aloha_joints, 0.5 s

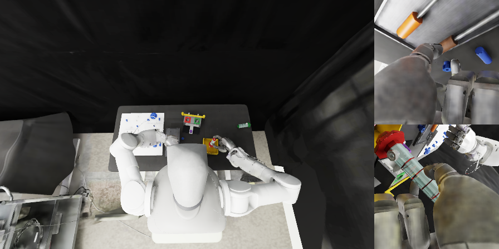R joints 44 -80 8 109 -71 -31 12, 354 -197 147, 20 80 -56, -96 27 4, 21, tips -39 -81 196, -38 -109 196, -19 -77 100, 0 -79 94, 19 -84 81. L joints 92 -27 -49 74 -125 -43 27, 336 85 40, -6 -20 -98, 3 -98 19, 25, tips -42 81 195, -40 113 196, -17 76 101, 2 78 95, 22 81 85. Camera 48 -4 1268, 37 0 -93, -1 -100 -1
[1.603, -0.473, -0.855, 1.288, -2.182, -0.750, 0.463, 0.27, -0.042, 0.081, 0.195, -0.040, 0.113, 0.196, -0.017, 0.076, 0.101, 0.002, 0.078, 0.095, 0.022, 0.081, 0.085, 0.776, -1.394, 0.144, 1.908, -1.235, -0.534, 0.206, 0.22, -0.039, -0.081, 0.196, -0.038, -0.109, 0.196, -0.019, -0.077, 0.100, 0.000, -0.079, 0.094, 0.019, -0.084, 0.081]

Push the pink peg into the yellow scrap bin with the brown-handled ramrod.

[1.603, -0.473, -0.855, 1.288, -2.182, -0.750, 0.463, 0.29, -0.042, 0.081, 0.195, -0.040, 0.112, 0.196, -0.017, 0.076, 0.101, 0.002, 0.078, 0.095, 0.022, 0.081, 0.085, 0.751, -1.291, 0.214, 1.868, -1.051, -0.506, 0.164, 0.00, -0.039, -0.081, 0.196, -0.038, -0.109, 0.196, -0.019, -0.077, 0.100, 0.000, -0.079, 0.094, 0.019, -0.084, 0.081]
